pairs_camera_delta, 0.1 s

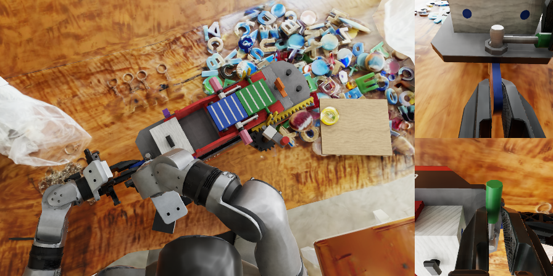R -103 78 764, -10 7 99, -88 47 -12, 11. L -154 60 799, 84 -38 39, 48 85 -20, 7. Camera 846, 0 -23 -97

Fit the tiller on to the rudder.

R: position x=-2 y=-3 z=+1 rotation rx=+0.2 ry=+0.4 rz=+0.1 grip=-11 | L: grip=-7
